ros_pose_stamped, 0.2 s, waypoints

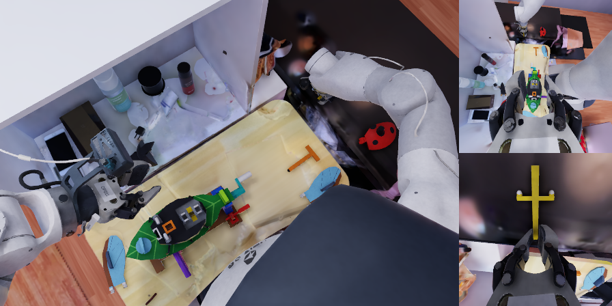R 416 -530 11, 4 -26 -97, -99 -14 0, 9. L 334 67 498, -6 -83 -55, -99 -1 12, 34. Camera 131 39 1150, 25 -17 -95, -57 -82 0
right_pose: {position: {x: 0.4157, y: -0.5303, z: 0.0106}, orientation: {x: 0.749, y: -0.649, z: 0.099, w: 0.087}}
right_gripper: {position: 0.0088}
left_pose: {position: {x: 0.3344, y: 0.0666, z: 0.4982}, orientation: {x: 0.646, y: -0.599, z: 0.297, w: 0.370}}
left_gripper: {position: 0.0343}

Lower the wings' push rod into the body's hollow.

right_pose: {position: {x: 0.4156, y: -0.5303, z: 0.0107}, orientation: {x: 0.749, y: -0.649, z: 0.100, w: 0.087}}
right_gripper: {position: 0.0000}
left_pose: {position: {x: 0.3341, y: 0.0605, z: 0.4933}, orientation: {x: 0.641, y: -0.601, z: 0.298, w: 0.373}}
left_gripper: {position: 0.0355}
